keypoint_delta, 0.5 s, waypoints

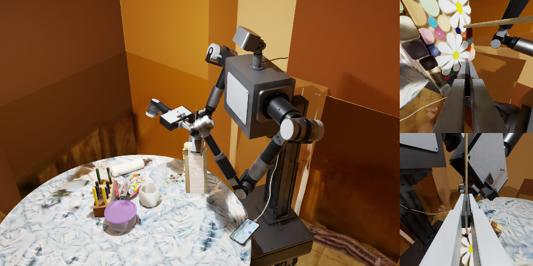R -35 1045 1551, 68 13 -72, -72 0 -69, 1. L 12 1107 1531, 14 72 68, 15 -69 70, 0. Camera 1386, 0 56 83, 100 0 0

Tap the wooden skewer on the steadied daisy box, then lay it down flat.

R500503500497501497503501504 L500507501501500501501500501
